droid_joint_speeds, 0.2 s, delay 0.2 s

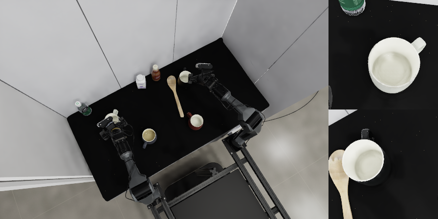R joints 13 93 -89 -20 61 50, 422 -269 221, 54 -16 -82, -47 -87 -15, 100. L joints -5 92 -79 10 43 -16, 442 300 180, 60 7 -80, 12 -99 0, 100. Camera 63 186 1414, 24 -15 -96, -52 -85 0

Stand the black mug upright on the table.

[0.06, 0.53, -0.35, -0.08, 0.13, 0.19, 0.00, 0.00, 0.05, 0.06, 0.02, -0.11, -0.03, 0.00]
